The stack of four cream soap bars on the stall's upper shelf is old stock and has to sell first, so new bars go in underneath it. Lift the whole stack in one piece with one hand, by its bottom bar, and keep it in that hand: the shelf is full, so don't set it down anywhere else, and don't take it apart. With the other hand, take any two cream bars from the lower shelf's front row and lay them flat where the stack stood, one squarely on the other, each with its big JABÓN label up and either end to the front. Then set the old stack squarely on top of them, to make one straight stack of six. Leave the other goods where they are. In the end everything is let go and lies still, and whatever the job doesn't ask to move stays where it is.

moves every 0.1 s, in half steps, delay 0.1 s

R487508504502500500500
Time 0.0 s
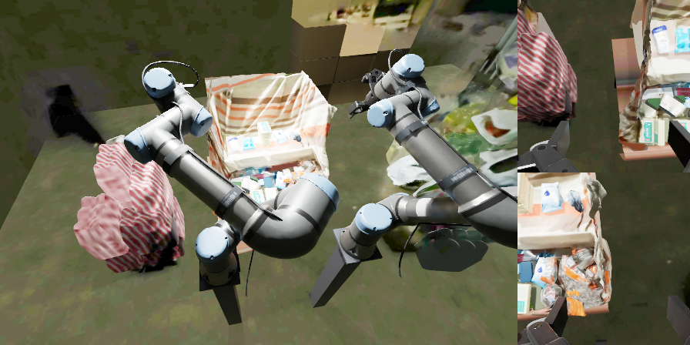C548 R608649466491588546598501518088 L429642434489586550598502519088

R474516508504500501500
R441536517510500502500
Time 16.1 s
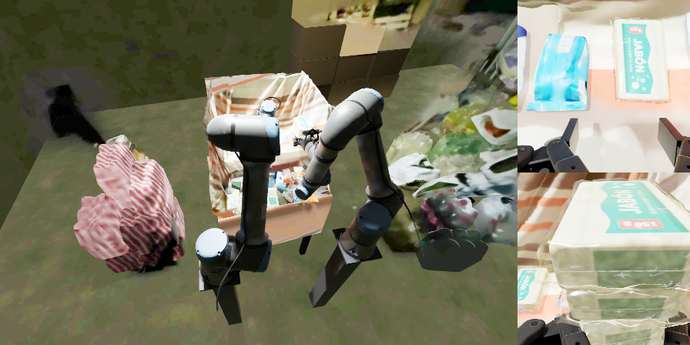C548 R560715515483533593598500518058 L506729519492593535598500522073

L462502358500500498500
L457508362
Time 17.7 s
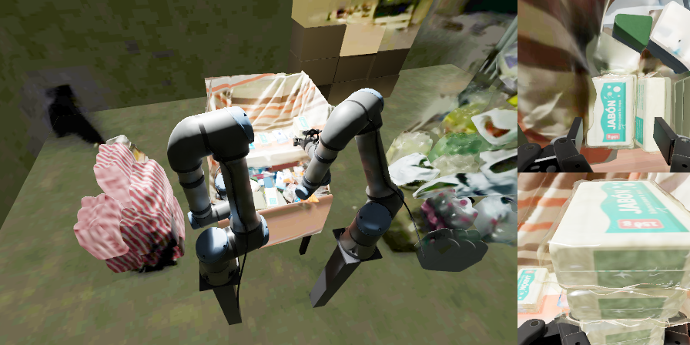C548 R560715515483533593598500518058 L465758438499591542599494515066

hold
hold
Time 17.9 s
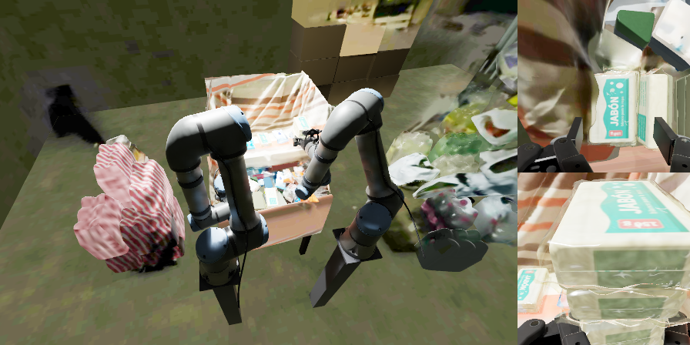C548 R560715515483533593598500518058 L465758437500591542599493515066

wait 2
L498506502504500503500
L497514504508500503500
L499530504514500502500
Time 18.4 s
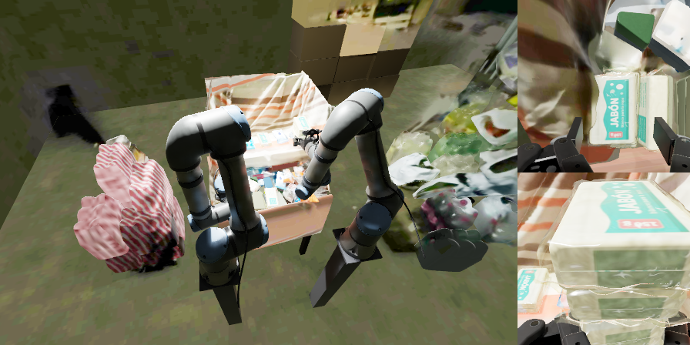C548 R560715515483533593598500518058 L465759438499590543599494515066

L499540506518500503500
L499546506518498503500
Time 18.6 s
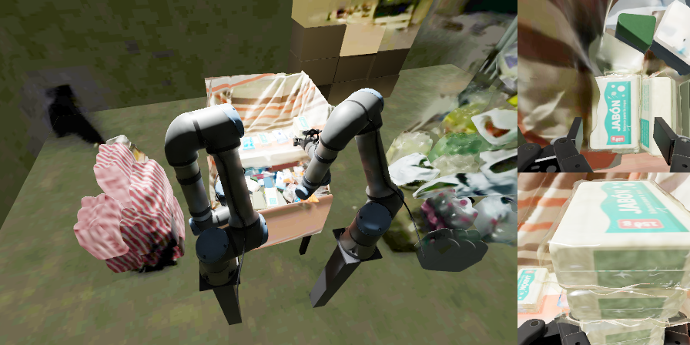C548 R560715515483533593598500518058 L465761438498588548599494515066

L499546508514498502500
L501544508506500501500
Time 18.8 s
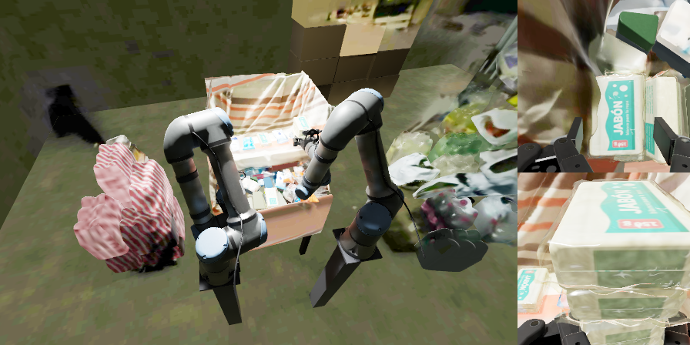C548 R560715515483533593598500518058 L465765439497585552599495515066

L500542510
L500534510
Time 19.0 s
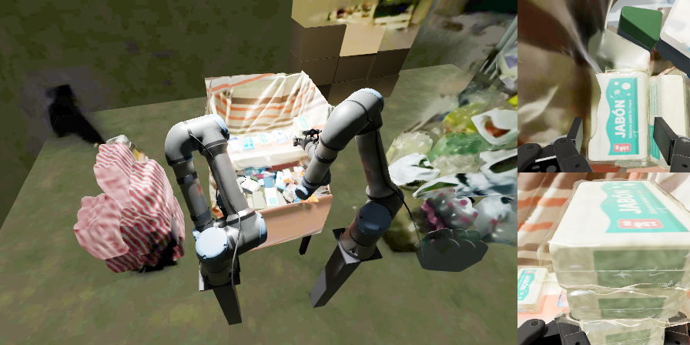C548 R560715515483533593598500518058 L465770440497584554599494515066

L500530510
L501518506500500500464
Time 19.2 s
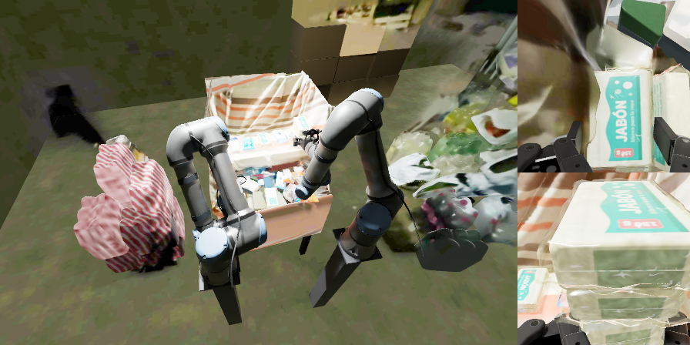C548 R560715515483533593598500518058 L465773441497584554599495515066

L500510502500500500464
L500502500500500500466
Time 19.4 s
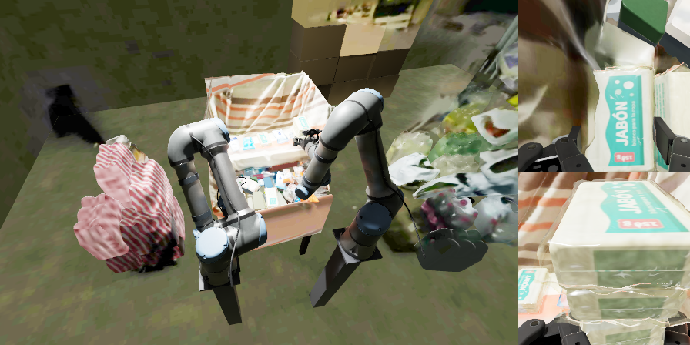C548 R560715515483533593598500518058 L465774441497584554599495515060

L500500500500500500474
L500502500500500500474
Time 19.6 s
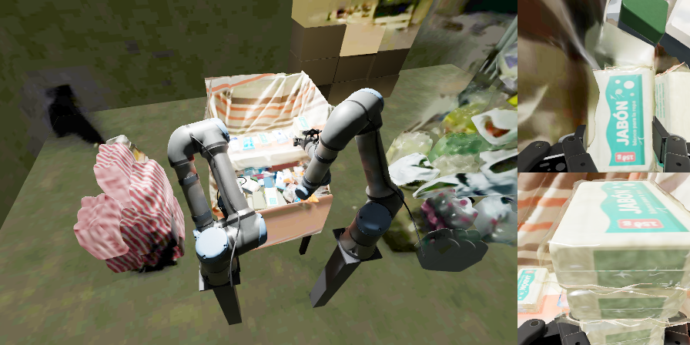C548 R560715515483533593598500518058 L465774441497584554599495515056

L500502500500500500474
L500484500498500500490
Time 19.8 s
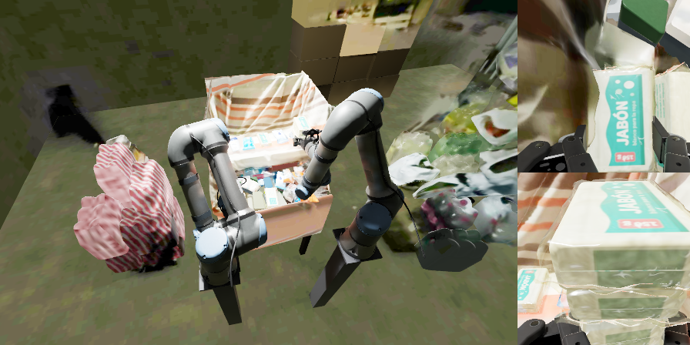C548 R560715515483533593598500518058 L465774441496584554599495515056

L500468498494500499490
L506428503488500498490
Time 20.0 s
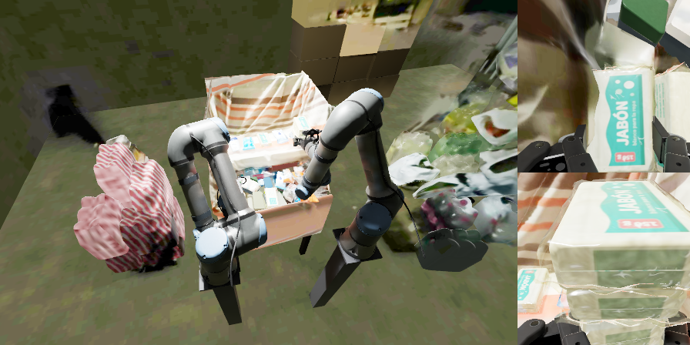C548 R560715515483533593598500518058 L465773441497585553599495515056

L511406510484500498490
L510420512488500498490
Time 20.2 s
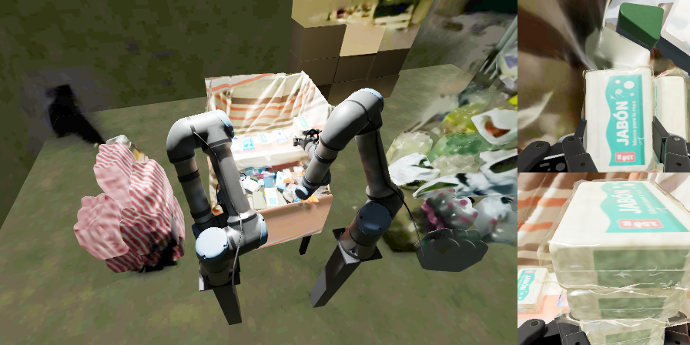C548 R560715515483533593598500518058 L465767441498587549599494515056

L528430539492500501490
L551430565494498501490
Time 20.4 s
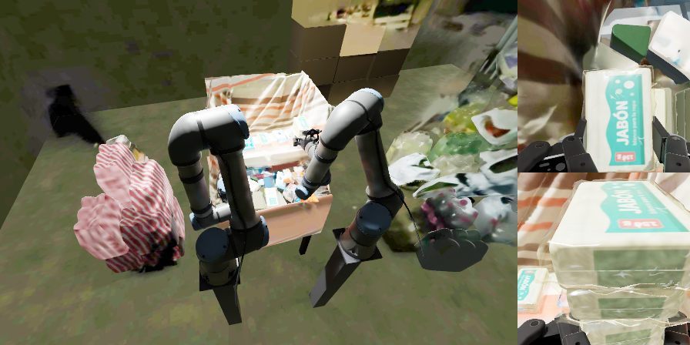C548 R560715515483533593598500518058 L467760443498589546599495515056

L572404598
L576414599496498501490
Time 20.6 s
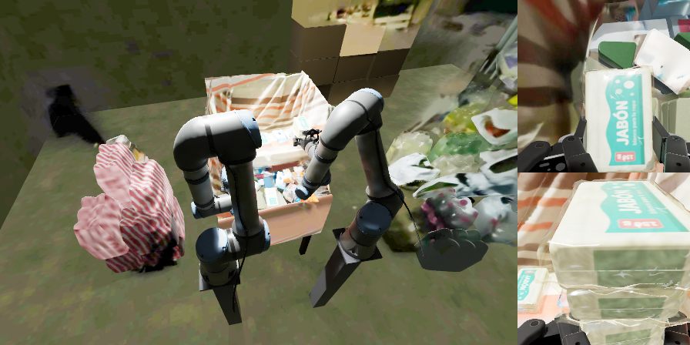C548 R560715515483533593598500518058 L472752450497590544599495516056

L577420601496498501490
L577420601
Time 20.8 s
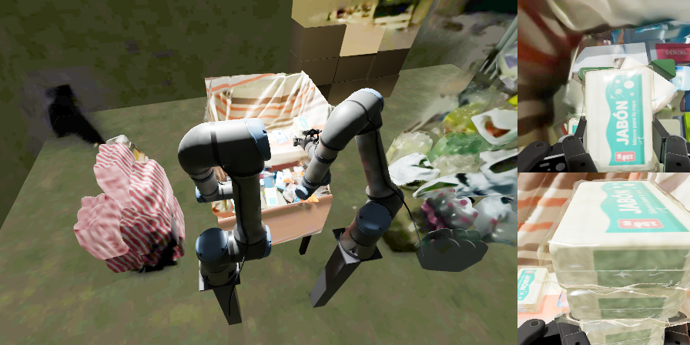C548 R560715515483533593598500518058 L479745459497590543599496516056

L575424605496496501490
L572430608
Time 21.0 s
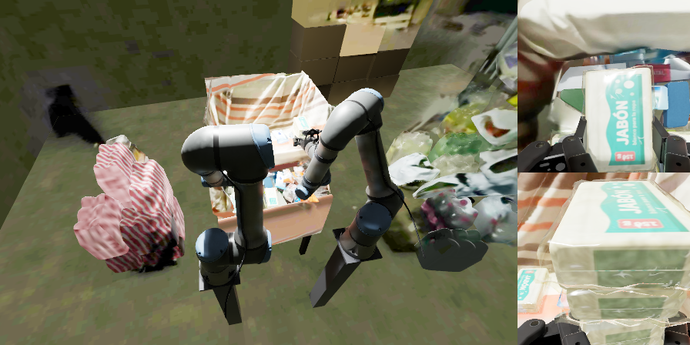C548 R560715515483533593598500518058 L486738468496591542598496517056

L567442618494498501490
L564452623494498501490
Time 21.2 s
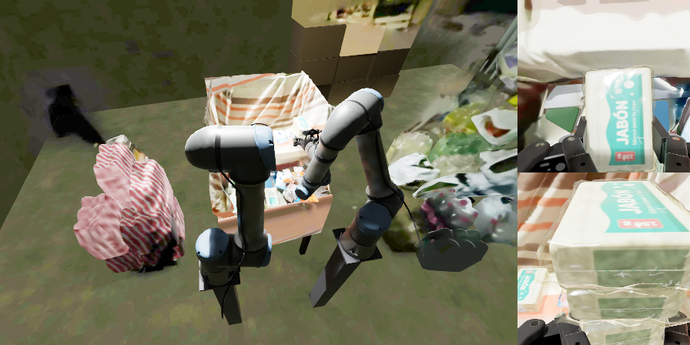C548 R560715515483533593598500518058 L492731478495591540598497518056

L556466632492498501490
L554476634492498501490
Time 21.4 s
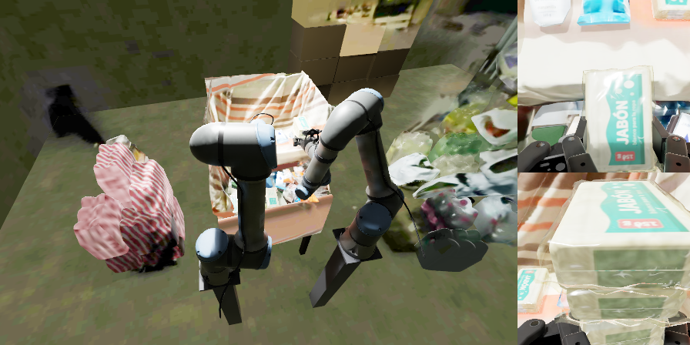C548 R560715515483533593598500518058 L498727490495592538598498519056

L545492639492498501490
L541500640492498501490
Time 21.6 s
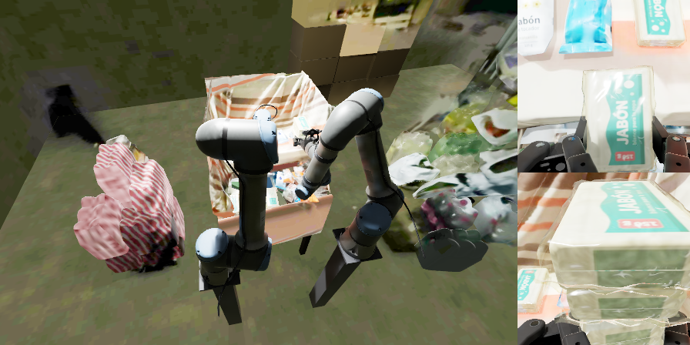C548 R560715515483533593598500518058 L503725503494593536598499519056

L534510643492498501490
L534512643492498499490
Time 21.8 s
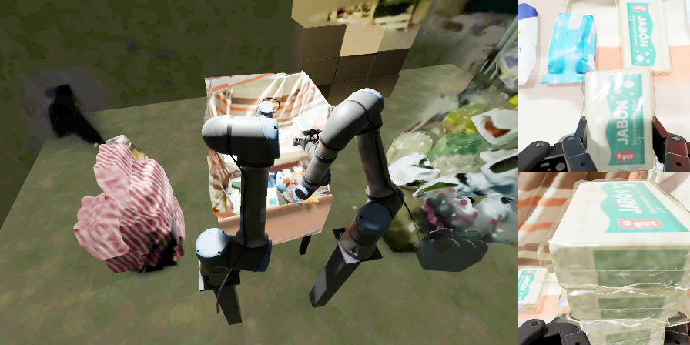C548 R560715515483533593598500518058 L506725516494594533598499520056

L528526630492498499490
L522536619494500499490
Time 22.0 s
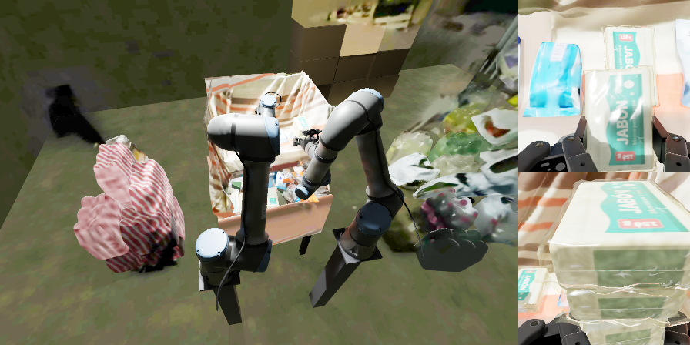C548 R560715515483533593598500518058 L509727529494595531598500521056

L512538581
L504536551
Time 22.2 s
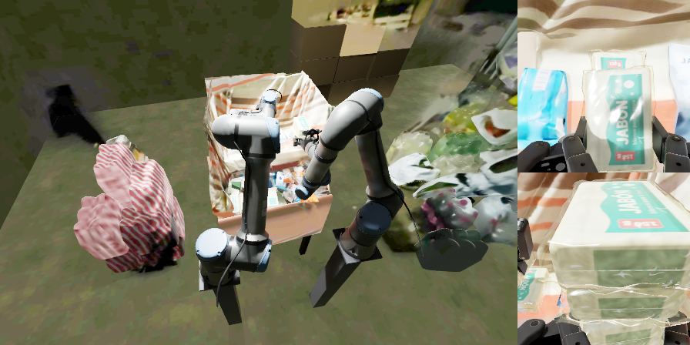C548 R560715515483533593598500518058 L511730539494595529598500521056

L499522516
L499508508
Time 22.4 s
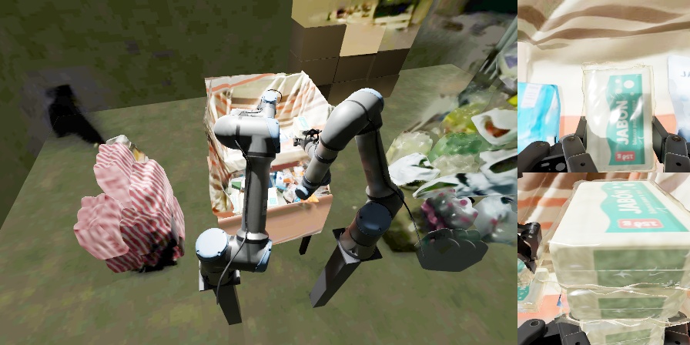C548 R560715515483533593598500518058 L511733543494596529598500521056

hold
hold
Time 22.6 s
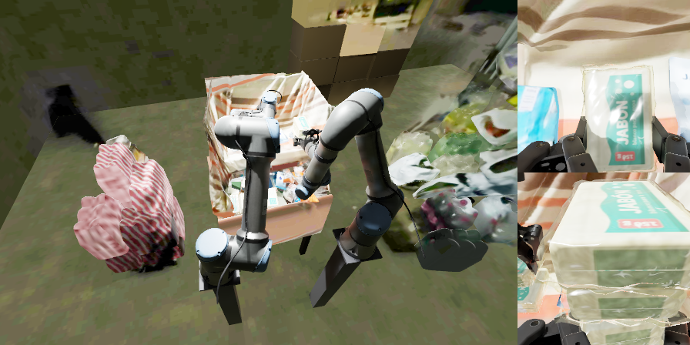C548 R560715515483533593598500518058 L511734543494596529598500521056

L500504500
L500512500
L500522500
L500532500
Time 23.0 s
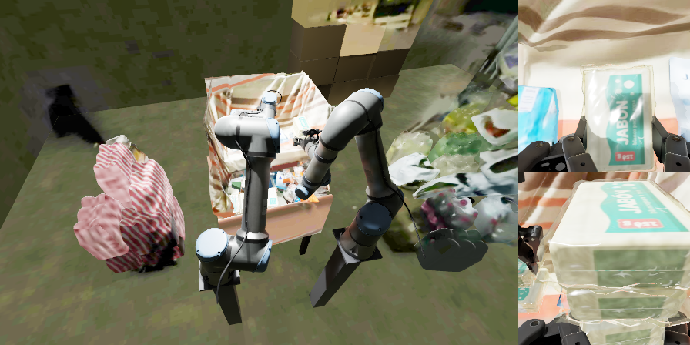C548 R560715515483533593598500518058 L511735543494596529598500521056

L500530500
L500524500
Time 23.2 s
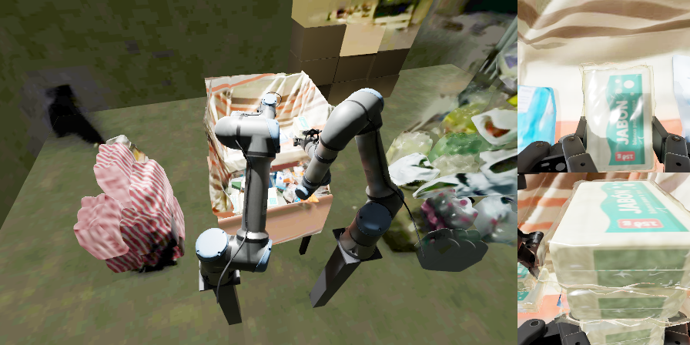C548 R560715515483533593598500518058 L511737543494596529598500521056

L500514498498500500514
L500508498498500500512
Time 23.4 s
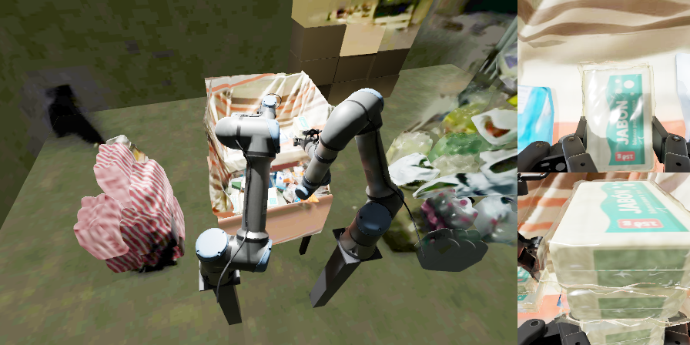C548 R560715515483533593598500518058 L511739543494596529598500521056

L500504498498500500512
L500502500500498500505
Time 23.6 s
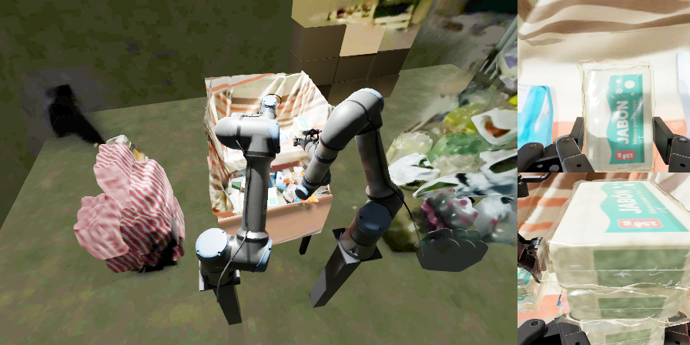C548 R560715515483533593598500518058 L511739543494596528598500521066

hold
hold
